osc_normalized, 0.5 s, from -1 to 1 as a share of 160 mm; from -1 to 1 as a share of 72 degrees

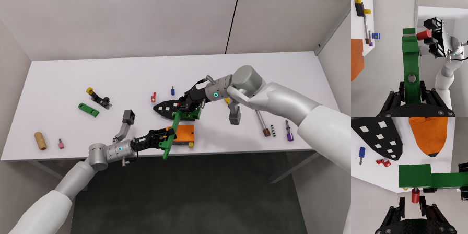R 561 -19 184, 20 65 -74, -96 29 0, 26. L 465 12 147, 24 -96 17, 9 20 98, 26. Camera 147 -7 867, 47 1 -88, 0 -100 -1

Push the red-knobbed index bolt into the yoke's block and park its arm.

[-0.035, -0.111, 0.128, 0.000, 0.000, 0.000, 0.28, -0.001, 0.000, 0.002, 0.000, 0.000, 0.000, 1.00]
